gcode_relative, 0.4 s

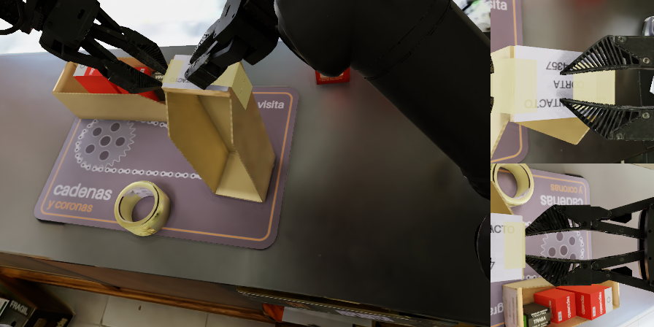R 493 8 315, 11 75 -65, 99 -14 0, 21. L 503 77 287, -8 -63 -77, -99 13 -1, 20. Camera 151 -203 696, 43 27 -86, 12 -96 -24

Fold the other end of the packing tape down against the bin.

T1 G91 G1 X0.0 Y0.0 Z0.0 A0.0 B0.0 C0.0 S19.9
T2 G91 G1 X0.1 Y-0.1 Z-0.7 A0.0 B0.0 C0.0 S19.7
